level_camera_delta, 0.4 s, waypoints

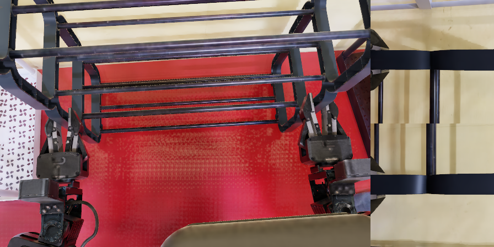R 258 638 191, -6 1 100, 100 -1 6, 23. L -235 640 160, -7 1 100, 100 -1 7, 23. Camera 902, 0 97 22, 100 0 0

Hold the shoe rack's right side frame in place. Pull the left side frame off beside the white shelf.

R491505501501500500477 L477504506501500500477
